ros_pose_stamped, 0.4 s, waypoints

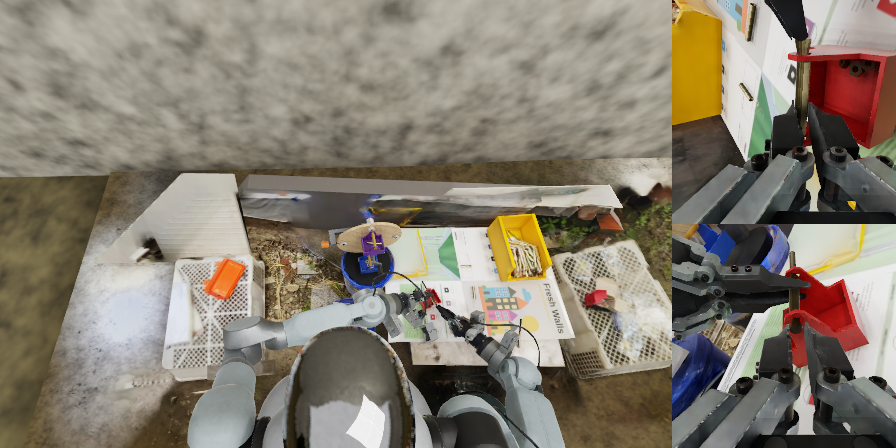R 339 -321 57, 73 59 -34, 34 -74 -58, 9. L 384 -299 52, 31 -76 -57, -21 53 -82, 7. Camera 59 8 1267, 44 1 -90, -1 -100 -2
right_pose: {position: {x: 0.3393, y: -0.3209, z: 0.0573}, orientation: {x: -0.817, y: -0.009, z: -0.451, w: 0.358}}
right_gripper: {position: 0.0089}
left_pose: {position: {x: 0.3836, y: -0.2989, z: 0.0518}, orientation: {x: -0.166, y: 0.869, z: -0.457, w: 0.089}}
left_gripper: {position: 0.0075}

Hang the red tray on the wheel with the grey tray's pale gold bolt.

right_pose: {position: {x: 0.3393, y: -0.3224, z: 0.0571}, orientation: {x: -0.817, y: -0.012, z: -0.450, w: 0.360}}
right_gripper: {position: 0.0000}
left_pose: {position: {x: 0.3833, y: -0.2994, z: 0.0523}, orientation: {x: -0.170, y: 0.869, z: -0.456, w: 0.092}}
left_gripper: {position: 0.0176}
